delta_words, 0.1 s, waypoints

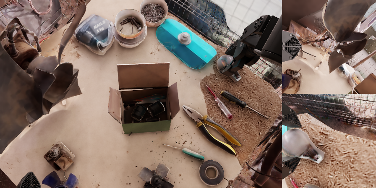R 271 801 413, -18 97 18, -39 10 -92, 61. L -256 665 50, -20 26 94, 72 69 -4, 0. Camera 831, 0 93 36, 100 0 0

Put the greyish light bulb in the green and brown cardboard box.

R left 1 up 1 near 1 tipaway 0 close 16 L down 1
